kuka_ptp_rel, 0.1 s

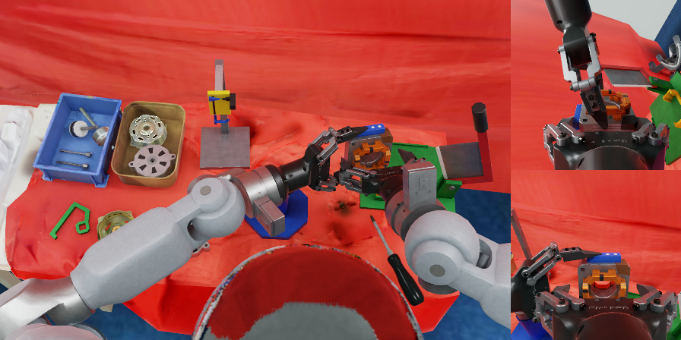R joints -20 30 -37 135 93 -24 59, 481 -122 229, 79 23 -57, 28 -96 1, 102. L joints 50 -56 16 -108 36 -3 12, 494 -113 223, 54 -84 -9, -29 -9 -95, 91. Camera -33 21 1107, 46 5 -89, 12 -99 0

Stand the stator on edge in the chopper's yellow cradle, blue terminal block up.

R: PTP_REL {A1 0.14, A2 0.22, A3 -0.33, A4 -0.34, A5 -0.14, A6 0.12, A7 -0.08}
R: GRIP(101.5)
L: GRIP(49.8)
